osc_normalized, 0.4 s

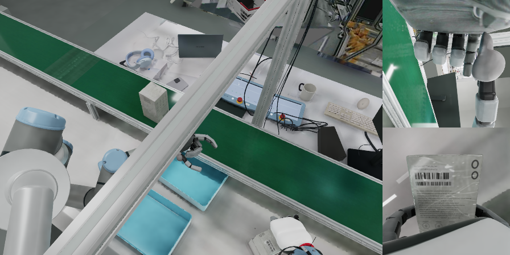R 431 -246 170, 0 -1 -100, 55 84 -1, 84, tips -28 67 215, -29 172 215, -33 93 138, -54 91 136, -77 93 132. L 461 127 388, 3 -100 0, 100 3 0, 99, tips 5 69 206, 4 189 204, 21 107 130, 41 110 127, 63 116 119. Camera 19 -113 1278, 48 33 -82, 56 -83 0

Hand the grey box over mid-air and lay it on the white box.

[0.003, -0.004, -0.022, 0.000, 0.000, 0.000, 0.30, 0.000, 0.000, 0.000, 0.000, 0.000, 0.000, 0.000, 0.000, 0.000, 0.000, 0.000, 0.000, 0.000, 0.000, 0.000, 0.000, 0.000, 0.000, 0.000, 0.000, 0.000, -1.00, 0.000, 0.000, 0.000, 0.000, 0.000, 0.000, 0.000, 0.000, 0.000, 0.000, 0.000, 0.000, 0.000, 0.000, 0.000]
